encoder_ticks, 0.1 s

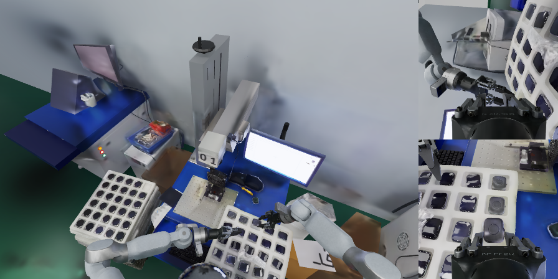R joints 16 24 -77 91 41 -15 -48, 466 -253 84, 14 53 -84, 97 -23 1, 40. L joints 23 -45 55 -104 42 -10 -7, 387 -143 158, 20 -96 -17, -3 17 -99, 32. Camera -40 -18 1295, 68 4 -73, 5 -100 -1
2224,2319,1176,3081,2520,1881,1499,40,2313,1540,2673,859,2527,1932,1967,32

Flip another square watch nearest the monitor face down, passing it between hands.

2218,2314,1176,3093,2532,1857,1527,0,2313,1540,2673,859,2527,1931,1967,33
